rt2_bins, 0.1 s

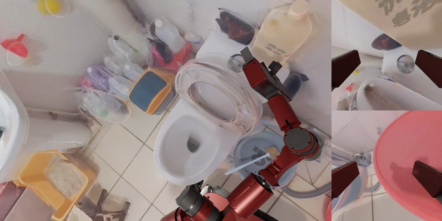R 388 -423 270, 78 0 -62, -32 -86 -40, 92. L 800 350 789, 66 60 -46, 5 -64 -77, 92. Camera 535 352 1466, -1 26 -97, 46 -86 -23

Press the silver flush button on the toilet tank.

0 128 128 128 128 128 128 1 132 133 121 141 134 125 0
